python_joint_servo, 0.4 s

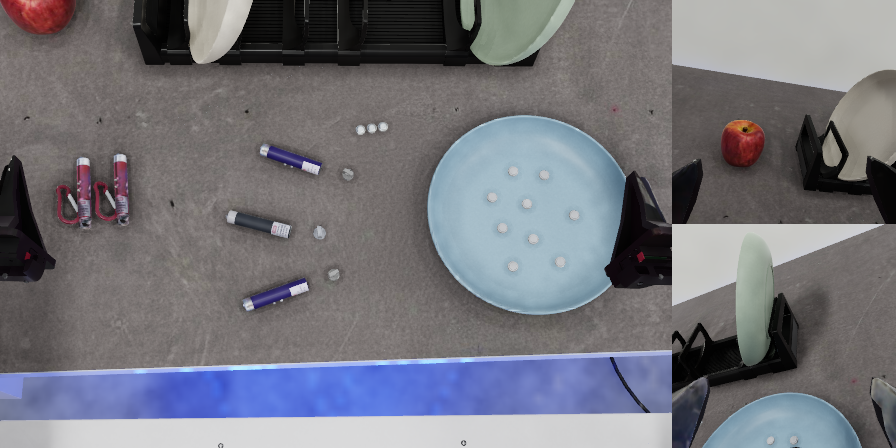R joints 6 11 10 -12 -3 23, 239 -266 168, 95 16 -25, 6 -92 -39, 88. L joints 3 12 11 -6 9 -12, 246 288 198, 99 -11 -13, -8 -97 23, 88. Camera 2 23 845, 30 -2 -95, -1 -100 2
right.servo_j([0.108, 0.190, 0.178, -0.210, -0.051, 0.394])
right.gripper.move(0.088)
left.servo_j([0.054, 0.203, 0.192, -0.103, 0.161, -0.205])
left.gripper.move(0.088)

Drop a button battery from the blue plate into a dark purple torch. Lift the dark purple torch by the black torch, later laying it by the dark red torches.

right.servo_j([0.409, 0.391, 0.293, -0.306, 0.332, 0.664])
left.servo_j([-0.211, 0.234, 0.279, -0.279, -0.073, -0.206])
